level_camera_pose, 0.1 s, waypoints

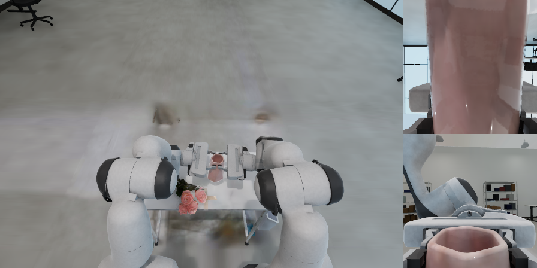R 114 872 554, -100 1 8, 8 2 100, 65. L 83 874 557, 100 -3 -9, 9 2 100, 65. Camera 1134, 2 77 64, 100 -2 0
R529718389400501508508502600065 L521719389600497491509502600065

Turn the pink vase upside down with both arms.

R531729391400500508508500600055 L523729392600500491509501600055
